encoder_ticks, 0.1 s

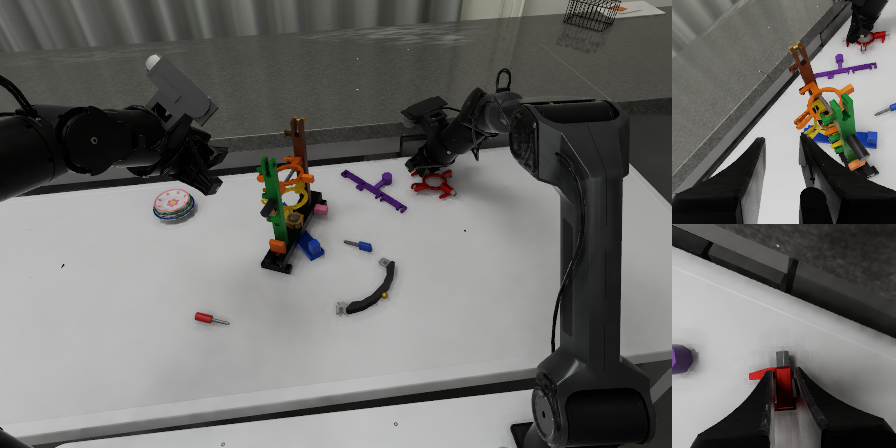R joints -3 131 -95 27 33 -49, 547 -257 18, 45 20 -87, 45 -89 2, 11. L joints -30 74 -56 -7 17 32, 351 103 239, 74 -41 -53, -64 -65 -40, 25. Camera -172 -31 582, 72 -4 -70, -9 -99 -4
2010,3536,971,2360,2425,1493,11,1702,2888,1416,1967,2236,2414,25

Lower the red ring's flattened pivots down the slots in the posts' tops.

2010,3536,971,2360,2425,1493,0,1654,2919,1408,1981,2131,2458,26
